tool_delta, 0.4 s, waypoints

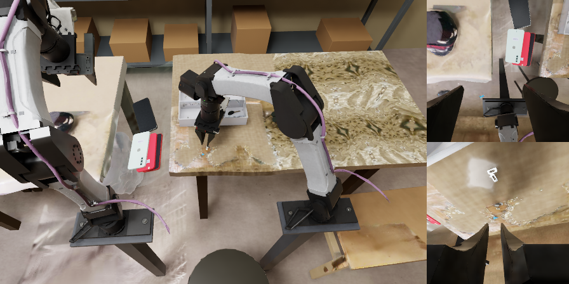R -15 733 489, -2 100 1, 94 2 -33, 17. L -340 473 498, -5 88 47, 100 1 8, 87. Camera 777, 1 83 55, 100 -1 0

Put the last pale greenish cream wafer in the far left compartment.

R498505516496499500501 L500500500500500500501
